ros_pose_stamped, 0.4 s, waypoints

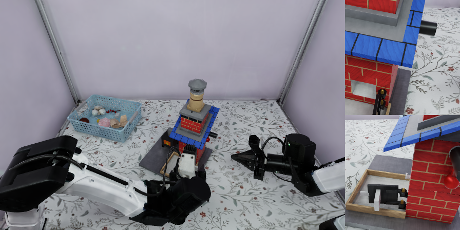R 250 -186 131, 36 91 -21, 93 -35 11, 0. L 202 -45 144, 90 -34 -26, -32 -94 12, 48. Camera -184 17 678, 77 1 -64, 1 -100 -1
right_pose: {position: {x: 0.2498, y: -0.1864, z: 0.1308}, orientation: {x: -0.617, y: -0.471, z: -0.541, w: 0.323}}
right_gripper: {position: 0.0000}
left_pose: {position: {x: 0.2020, y: -0.0447, z: 0.1439}, orientation: {x: 0.788, y: -0.094, z: 0.591, w: 0.148}}
left_gripper: {position: 0.0480}

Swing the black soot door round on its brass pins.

right_pose: {position: {x: 0.2470, y: -0.1877, z: 0.1287}, orientation: {x: -0.612, y: -0.476, z: -0.544, w: 0.321}}
left_pose: {position: {x: 0.1926, y: -0.0699, z: 0.0847}, orientation: {x: 0.785, y: -0.108, z: 0.603, w: 0.095}}
